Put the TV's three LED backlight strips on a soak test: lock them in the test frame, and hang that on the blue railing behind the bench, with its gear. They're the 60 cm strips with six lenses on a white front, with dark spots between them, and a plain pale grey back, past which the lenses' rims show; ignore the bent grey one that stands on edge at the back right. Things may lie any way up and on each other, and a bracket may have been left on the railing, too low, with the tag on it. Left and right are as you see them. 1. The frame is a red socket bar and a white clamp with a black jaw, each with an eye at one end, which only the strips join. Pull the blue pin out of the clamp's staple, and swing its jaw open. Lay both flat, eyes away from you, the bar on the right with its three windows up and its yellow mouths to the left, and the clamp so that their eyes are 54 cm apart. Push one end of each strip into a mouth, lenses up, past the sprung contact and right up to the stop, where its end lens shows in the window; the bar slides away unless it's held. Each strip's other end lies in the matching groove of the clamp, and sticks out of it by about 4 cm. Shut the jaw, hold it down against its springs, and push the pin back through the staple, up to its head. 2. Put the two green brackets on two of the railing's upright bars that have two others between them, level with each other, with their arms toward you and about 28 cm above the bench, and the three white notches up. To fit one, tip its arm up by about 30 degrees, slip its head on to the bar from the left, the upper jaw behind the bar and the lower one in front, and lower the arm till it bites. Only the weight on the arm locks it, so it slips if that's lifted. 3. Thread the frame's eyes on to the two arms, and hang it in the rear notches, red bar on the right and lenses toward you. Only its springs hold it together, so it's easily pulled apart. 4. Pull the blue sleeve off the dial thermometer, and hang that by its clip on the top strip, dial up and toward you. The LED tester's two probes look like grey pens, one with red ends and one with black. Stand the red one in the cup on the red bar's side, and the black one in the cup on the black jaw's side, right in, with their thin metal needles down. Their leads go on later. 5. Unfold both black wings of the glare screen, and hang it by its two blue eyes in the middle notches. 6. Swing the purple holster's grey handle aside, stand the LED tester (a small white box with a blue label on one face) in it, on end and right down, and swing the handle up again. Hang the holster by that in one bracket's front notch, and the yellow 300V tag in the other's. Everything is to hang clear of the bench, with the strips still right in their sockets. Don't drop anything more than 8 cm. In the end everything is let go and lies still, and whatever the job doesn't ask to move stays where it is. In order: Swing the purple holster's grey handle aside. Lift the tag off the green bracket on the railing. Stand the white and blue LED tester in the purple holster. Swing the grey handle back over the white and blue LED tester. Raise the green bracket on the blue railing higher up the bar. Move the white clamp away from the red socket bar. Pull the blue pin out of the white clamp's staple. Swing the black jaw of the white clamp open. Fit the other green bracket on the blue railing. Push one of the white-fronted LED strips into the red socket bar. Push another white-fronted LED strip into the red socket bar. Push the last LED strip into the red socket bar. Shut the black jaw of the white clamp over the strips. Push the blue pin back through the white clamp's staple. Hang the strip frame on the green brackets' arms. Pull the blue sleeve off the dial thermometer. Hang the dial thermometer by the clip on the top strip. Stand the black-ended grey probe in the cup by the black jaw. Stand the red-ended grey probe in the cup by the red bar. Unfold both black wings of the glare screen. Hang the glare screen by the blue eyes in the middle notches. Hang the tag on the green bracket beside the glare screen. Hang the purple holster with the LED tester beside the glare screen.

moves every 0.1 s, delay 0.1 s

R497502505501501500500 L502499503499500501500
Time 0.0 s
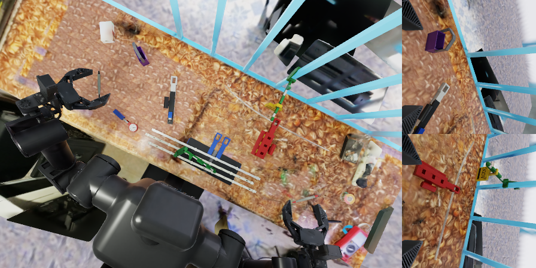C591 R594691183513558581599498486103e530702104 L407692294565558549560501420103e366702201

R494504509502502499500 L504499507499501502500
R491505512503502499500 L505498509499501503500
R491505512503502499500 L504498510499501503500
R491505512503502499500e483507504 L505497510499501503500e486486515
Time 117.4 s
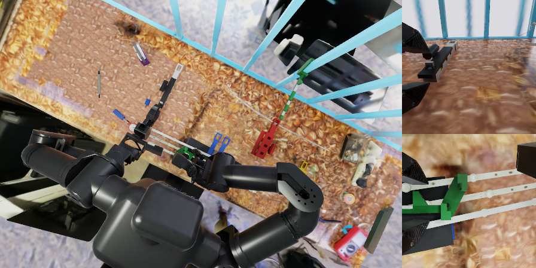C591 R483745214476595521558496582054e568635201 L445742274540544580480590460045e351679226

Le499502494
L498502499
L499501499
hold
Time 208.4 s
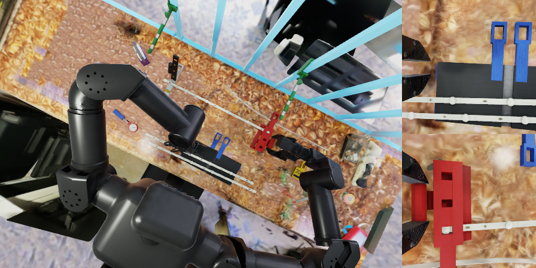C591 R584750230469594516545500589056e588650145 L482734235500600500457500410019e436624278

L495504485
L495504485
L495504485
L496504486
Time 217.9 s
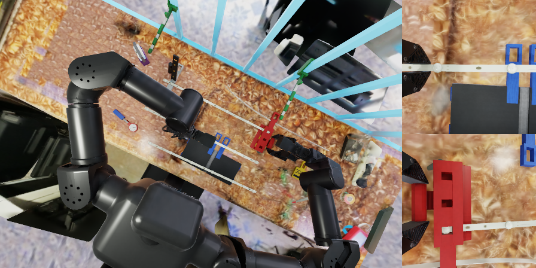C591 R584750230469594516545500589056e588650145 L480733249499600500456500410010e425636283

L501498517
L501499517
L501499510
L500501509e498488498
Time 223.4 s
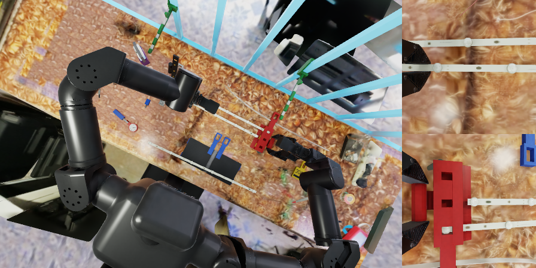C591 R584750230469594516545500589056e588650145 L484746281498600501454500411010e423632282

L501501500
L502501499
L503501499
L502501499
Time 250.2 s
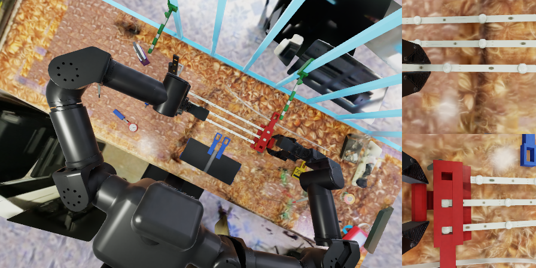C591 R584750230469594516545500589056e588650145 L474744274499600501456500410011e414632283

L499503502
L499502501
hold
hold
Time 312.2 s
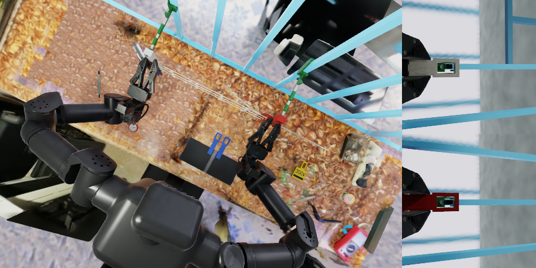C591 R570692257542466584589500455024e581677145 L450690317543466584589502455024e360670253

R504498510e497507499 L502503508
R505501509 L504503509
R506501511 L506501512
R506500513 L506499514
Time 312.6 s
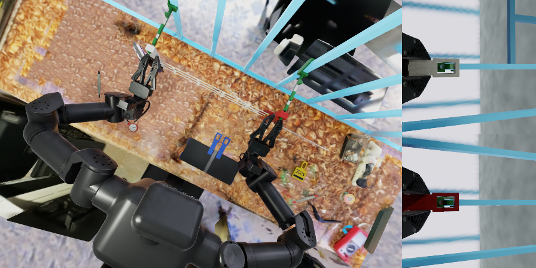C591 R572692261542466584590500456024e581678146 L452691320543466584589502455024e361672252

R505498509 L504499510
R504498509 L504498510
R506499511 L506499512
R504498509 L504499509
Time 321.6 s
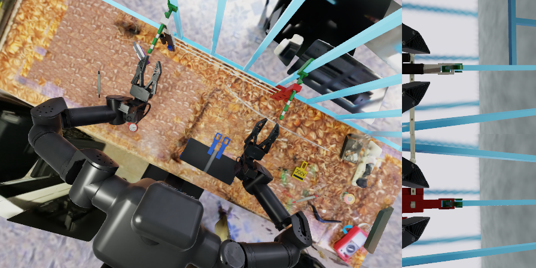C591 R567697255542466584590502456044e579681143 L449696316541465584590502457043e360676249

R493504493497498506500 L492504487497501505500
R492503495497498507500 L491504487497500506500
R491504495497498507500 L491505487497500506500
R491504495497497507500 L491505487497501506500
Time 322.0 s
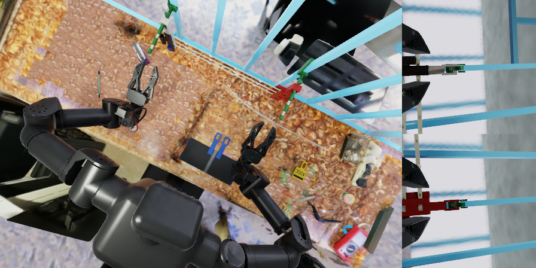C591 R564698252543473586590508458044e579681139 L446697312543470585590505457043e358670249

R495503497498498504500 L494504490498501504500
R494503497498499506500 L493504492497500506500
R491505498496498510500e498502492 L491506491495500509500
R488506498496497511500e498501491 L489506490495501511500
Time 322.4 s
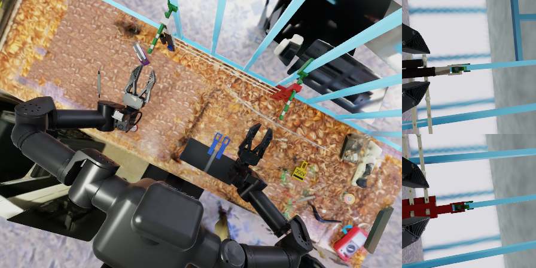C591 R561700251542480588591515460044e579680138 L443699309545477586589511457043e356663249

R493504497497499507500 L492505492496501508500
R492504498497498508500 L492505493496501508500
R490506498496498511500 L490506492495501510500
R488506498496498512500 L488507491494501511500
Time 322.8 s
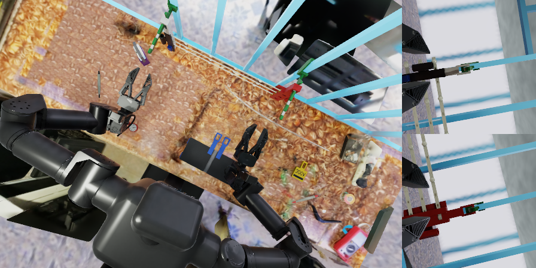C591 R557702250542492591589526462044e578680135 L439701306548490587587520455043e354651251

R487506499495498512521 L489507490494502512500
R487506499495498513521 L489507490494503512500
R488505499496498512516 L489506491495503512500e509465508
R489504500496499512507 L488507491495503512500e511466507
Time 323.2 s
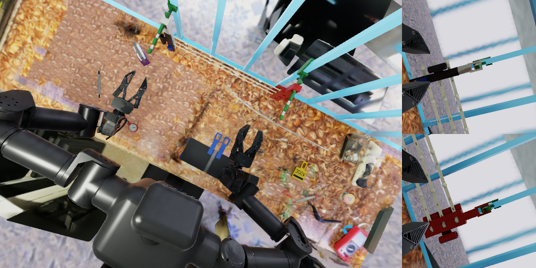C591 R552705250539505592584539462064e578680135 L434703303550504586582530451043e356637252

R488505500495499513500 L489508491494503512500
R488504500496499512500 L489507491494503511500
R488504501496499512500 L489506491495504511500
R488505501495499513500 L488507491495505511500
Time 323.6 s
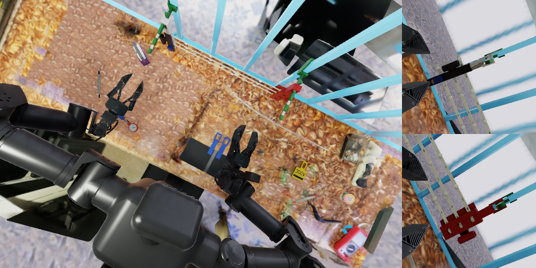C591 R548708250537518591577549459066e578680135 L430705300552516584575538446043e360626254

R488502501496500512500 L489507492495505511500
R488502501496500511500 L489507493494504511500
R488504502496500512500 L488507492494505511500
R489502502497500512500 L489506492495505510500e514477499
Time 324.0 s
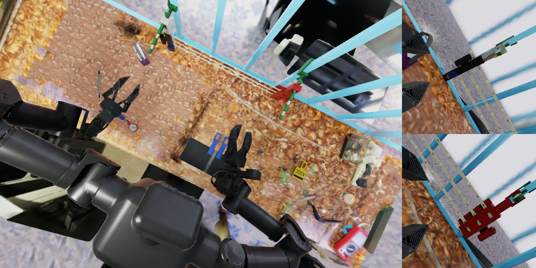C591 R542712250532532589566559455066e578681137 L426708297554532578563545437043e366614255

R489502502496501512500 L488507492495505510500e514478498
R489502503495502512500 L488506493495506511500
R490501503496502511500 L489505494495506510500
R489501503496501512500 L489506493495506510500
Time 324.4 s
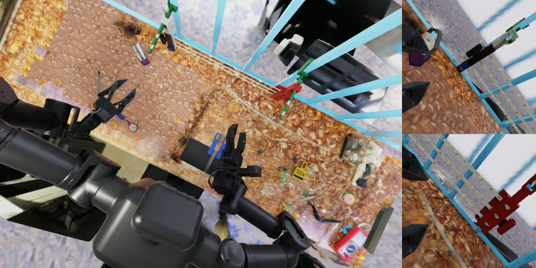C591 R538714250528543586556565449066e578683139 L422711295555543572553548430043e372607255

R489503503495502513500 L487507492495507510500
R490501504496502511500 L488507493495507509500
R490501504496502511500 L488507494495507509500
R490503503495503512500 L487507493495507510500
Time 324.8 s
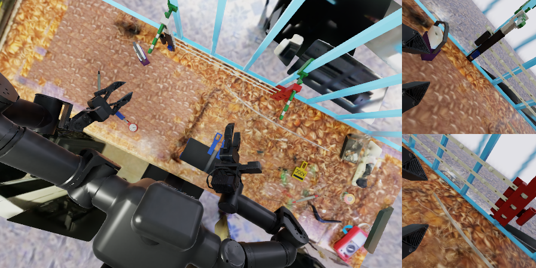C591 R533716250521554581543569442066e577685143 L418713292555555563540549422043e379601256

R490501503496503511500 L488506493496507509500
R490502504496503511500 L488506493495508508500
R490503504494503511500 L488507492494509508500
R490502504495503510500 L488507494495508508500
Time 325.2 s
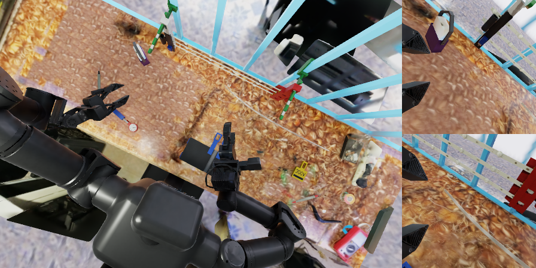C591 R528720251514566574527569433066e575688148 L413716289554567551523547415043e386597258

R490500505496503511500 L488507494495508508500
R489504503494503512500 L489507493495509508500
R492501504495503510500 L490506494495509507500e509496501
R491501505495504510500 L490506493495510506500e506498501
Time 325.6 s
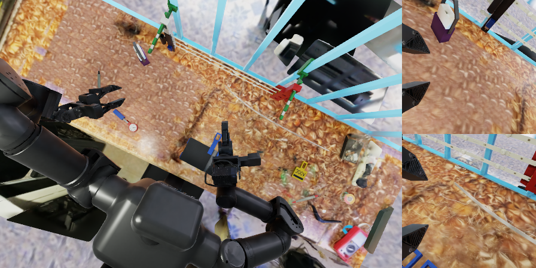C591 R524722251507573568515567427066e574690152 L409719286552575541509543410043e391596259

R491503505494505511500 L489506494495510506500
R491504505494504510500e497500520 L490507494495509506500
R492503505494505509500e499497521 L490507493495510505500
R492503505493505509500 L490507492494511505500
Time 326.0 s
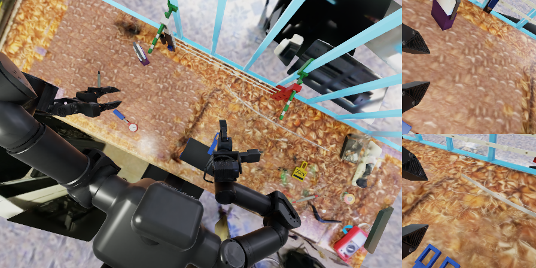C591 R520724252499579561501561421066e572691159 L405722284551581529494537407043e394596261

R491504505494504509500 L490507493495509505500
R493503506494505509500 L491507493495510505500
R491505505492505510500e498495520 L490508492494511504500
R492504505493505509500e500492520 L490507493494510504500
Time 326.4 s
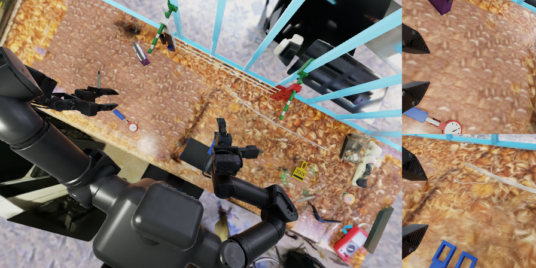C591 R515727253491585552488551415066e570692165 L401724281548586515478529407043e395598263

R494502507494505508500 L490508492494510503500
R491505506492505509500 L490509492493511503500e494508504
R493504506493505509500e496498515 L491508493494510503500
R493504506493505508500e497495516 L492507494495510502500
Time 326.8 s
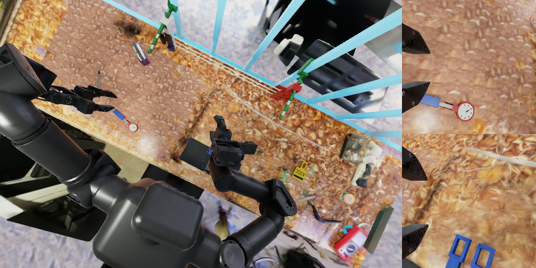C591 R511729254482589542477538410066e568692172 L397728278545589500463519409043e394601265

R495502508493506507500 L492508492494511501500
R493503508493506508500 L491509492494510501500
R497502506495504505500 L495506495496506501500
R497503504495503504500e501493510 L496506495496505501500
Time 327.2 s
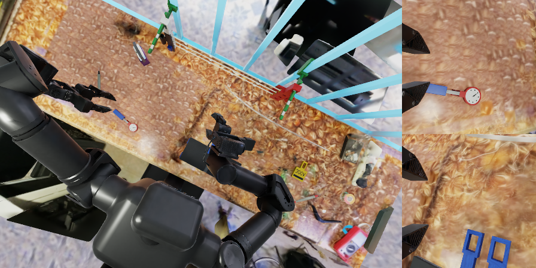C591 R507731256475591534467525409066e566691177 L394731276542590488450512414043e392606267

R496504504495504505500e501492511 L495507493496506500500
R499501507496504504500 L494507493496507500500
R498502506495503504500 L495506494496506500500
R498502506495503504500 L496506495496506501500
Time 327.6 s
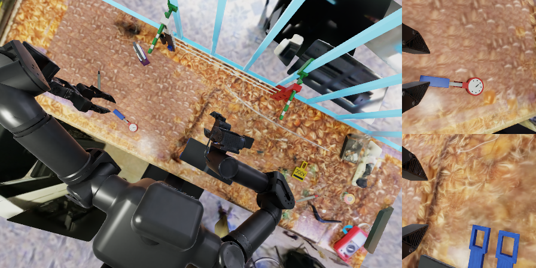C591 R505733257470591528462515409066e565691181 L392733274541589480443507418043e390609269

R499502506496503503500 L497506494496504501500
R500502505497503503500e500495506 L498505495497503500500
R500502504498502502500e501495505 L498505495498503500500e493506500
R503499507499502501500 L498505495498503500500
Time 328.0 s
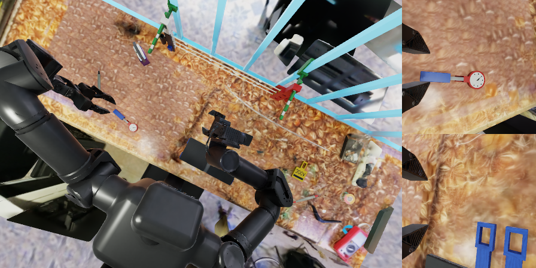C591 R504734258467591524460509409066e564690183 L391735272538589474438504421043e389612270

R502501505498502501500 L499504497498502499500
R500501504498502502500 L499503497498502500500
R500500504 L499504496498502500500
R501501503498501501500 L499503496
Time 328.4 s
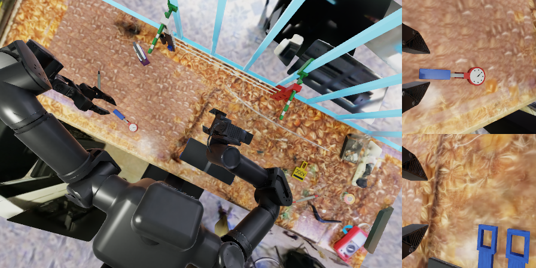C591 R504734260466591523458507410066e563690184 L391737272538588472437503423043e388613270

R500501502 L498503496499502500500
R501500504499501501500 L499502496
R500500503 L499502498499502500500
R501501503499501501500 L499502497
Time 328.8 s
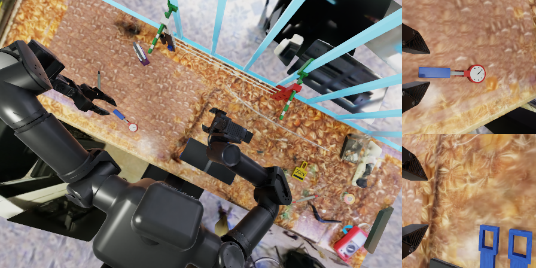C591 R504735260465591522457505410066e562690185 L390738271538588470435503424043e387614271

R500501502 L499503497498501500500
R501501502498501501500 L499502496
R500501502 L499502497498502500500
R501500503499501501500 L499502497
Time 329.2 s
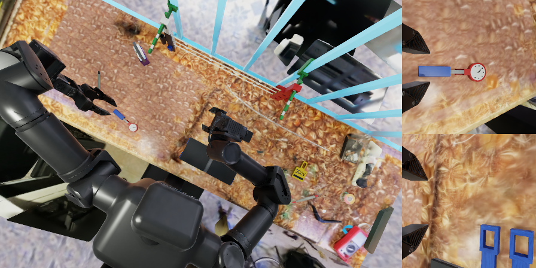C591 R504736261464591520457502410066e562691185 L390739271538587469434502425043e387616271

R500499503 L499503497
R501500503499502501500 L498502496499501500500
R500501503 L498502497499502500500
R501501502 L499502498
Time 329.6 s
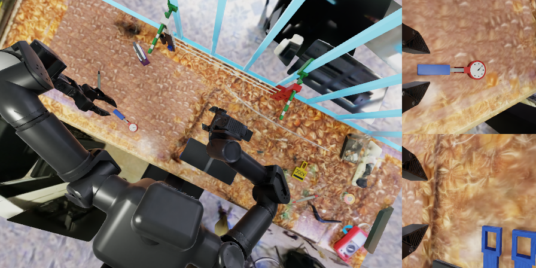C591 R503736262463591519456501410066e561691186 L390739270537587467432501426043e386617271

L499501498
L499500497
L499500497
L499500498
L499500498
L499500498
L500499498
L500499498
L499500498
L499500498
L499500498
L499500498
L499500498
L500499498
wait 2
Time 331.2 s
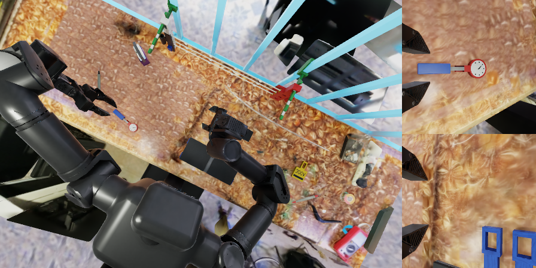C591 R504736262463591519455501411066e561691186 L390740270537587466432501427043e386617272

L501503498
L503506496
L503508496
L504507496
L503507497
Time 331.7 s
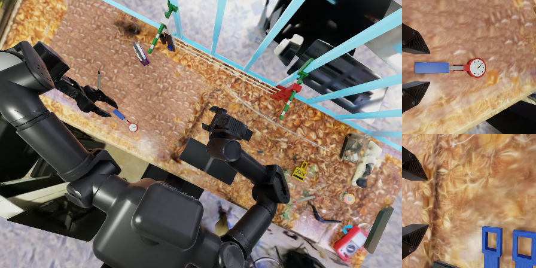C591 R504736262463591519455501411066e561691186 L391742269537587466432500427043e386618272

L503506497
L503506497
L503505498
L502504498
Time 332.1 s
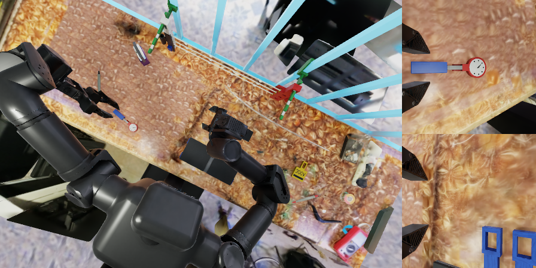C591 R504736262463591519455501411066e561691186 L391744268537587466432500427043e386619272

L502504498
L502504498
L502504499
L502503499
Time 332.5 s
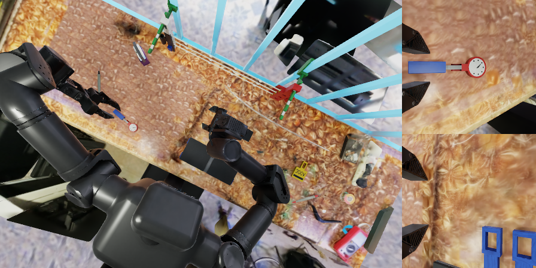C591 R504736262463591519455501411066e561691186 L392745267537587466432500427043e386619272

L502503499
L502503499499499500500
L502503499
L501503499
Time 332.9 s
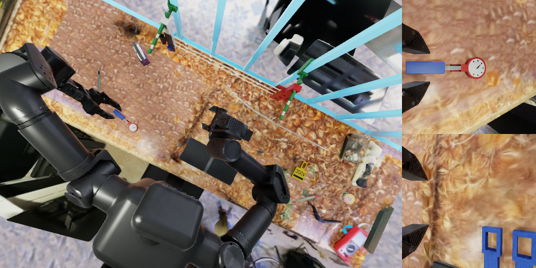C591 R504736262463591519455501411066e561691186 L393746267537586466432500427043e386620273

L501502499
L501503499
L501503499
L501503499
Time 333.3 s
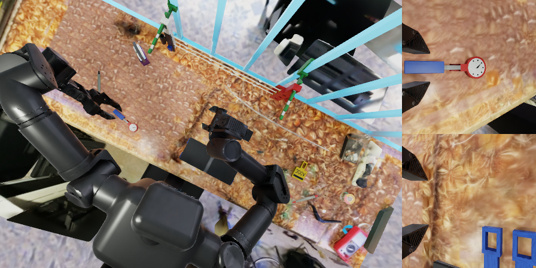C591 R504736262463591519455501411066e561691186 L393747266537586466432500427043e386621273

L501502499
L502502499
L501502499
hold
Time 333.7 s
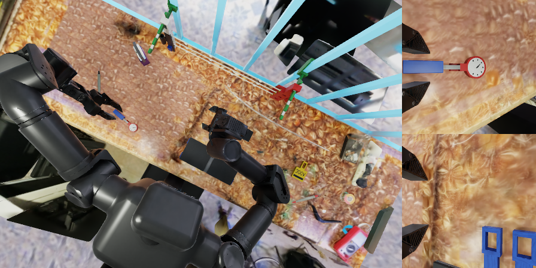C591 R504736262463591519455501411066e561691186 L393748266537586465432500427043e386621273

hold
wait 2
L501501500500500500460
L501500500500500500460
L500500500500500500467
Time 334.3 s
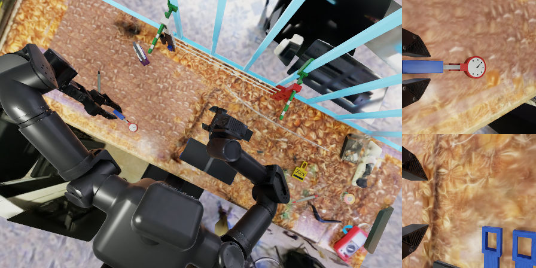C591 R504736262463591519455501411066e561691186 L393748266537586465432500427020e386621273

L500500501501500500481
L500500501501500500481
L500500501500500501481
hold
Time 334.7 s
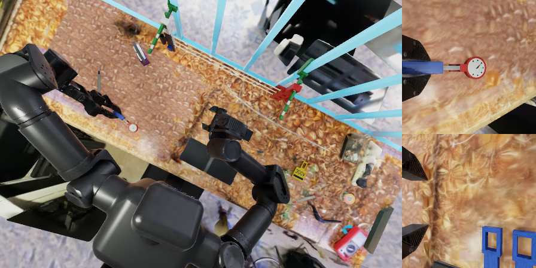C591 R504736262463591519455501411066e561691186 L393748266537586466432500427020e386621273

hold
hold
hold
L516485505500498500490
L532470509500497500490
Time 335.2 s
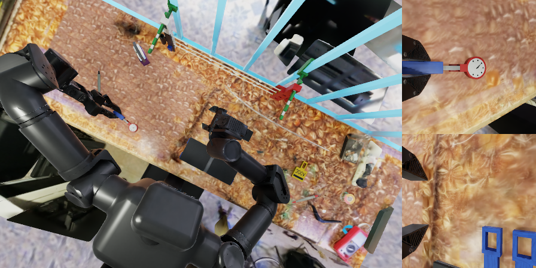C591 R504736262463591519455501411066e561691186 L395747266537587466434499425020e389619273

L530475508501498500490
L518489505
L513496502500499500490e505494499
L514496503e504495499
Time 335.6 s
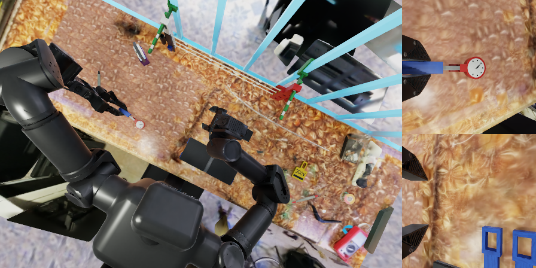C591 R504736262463591519455501411066e561691186 L404741269537587468435500424020e396613273

L516496503500498499490
L515496504
L514496503
L514497503500499500490
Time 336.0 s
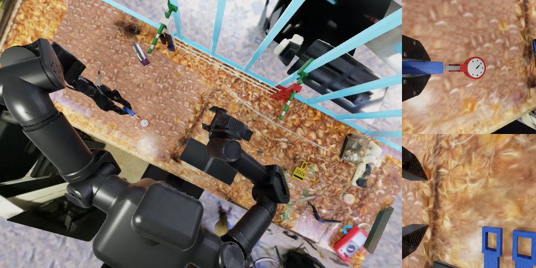C591 R504736262463591519455501411066e561691186 L411739271539587469437500422020e399611273

L514498502
L514499501499499500490
L514499502
L514499502500499500490
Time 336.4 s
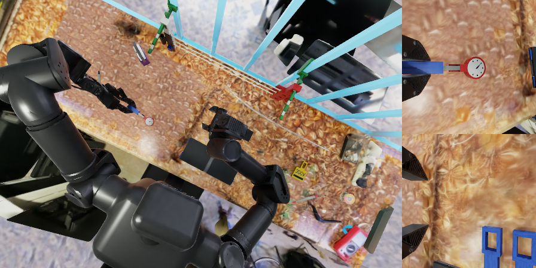C591 R504736262463591519455501411066e561691186 L416739272539587469438500421020e402610273

L515499502e504495498
L515499502500499500490e504495498
L517497503500498499490
L514498503
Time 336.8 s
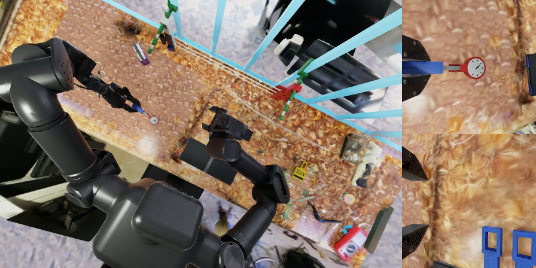C591 R504736262463591519455501411066e561691186 L422738273540587470441500420020e405609273

L514499502500499500490
L514500502
L515500501499499500490
L515500502
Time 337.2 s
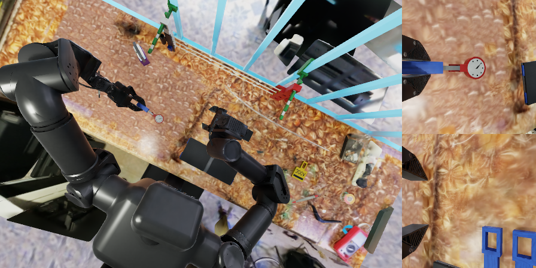C591 R504736262463591519455501411066e561691186 L428738275540587471442500418020e408608273

L514500502500499500490e503497499
L514500502e502497498
L516499502500499499490
L515499502
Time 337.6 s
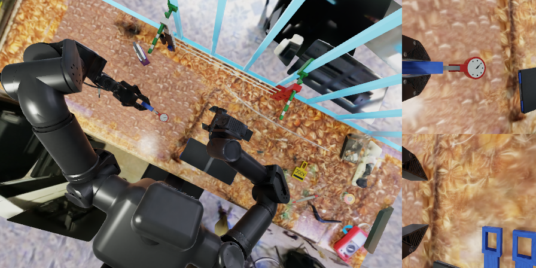C591 R504736262463591519455501411066e561691186 L434739276541587472443500417020e411608273

L514500502500499500490
L515501502
L515501501499499500490
L515501501
